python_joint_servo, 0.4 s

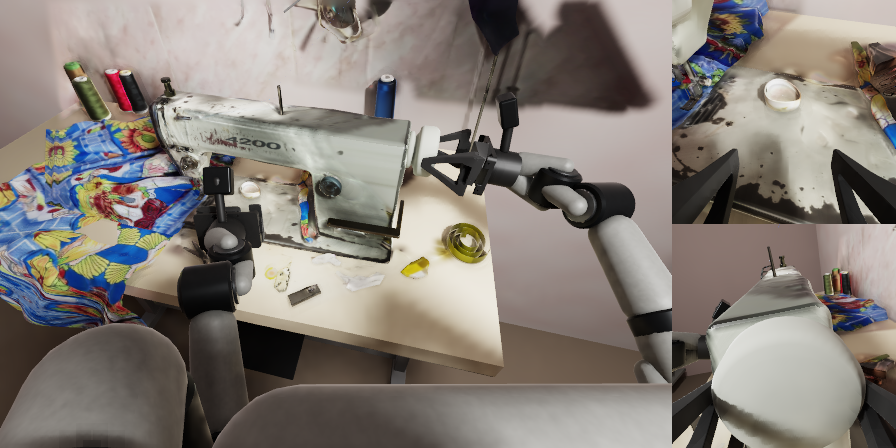R joints 2 35 7 -120 45 26 -64, 527 -98 181, 26 96 6, 95 -24 -20, 81. L joints 31 2 5 -150 -8 49 -11, 517 238 62, 94 5 -35, 6 -100 0, 58. Torso joints 526. Base. Camera 62 57 494, 70 0 -72, 0 -100 0
right.servo_j([0.031, 0.617, 0.123, -2.100, 0.782, 0.457, -1.113])
right.gripper.move(0.081)
left.servo_j([0.535, 0.033, 0.089, -2.613, -0.142, 0.860, -0.199])
left.gripper.move(0.058)
torso.move(0.526)
base.move(0.000, 0.000, 0.000)

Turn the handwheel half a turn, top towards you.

right.servo_j([0.017, 0.647, 0.104, -2.109, 0.590, 0.214, -1.171])
right.gripper.move(0.070)
left.gripper.move(0.059)
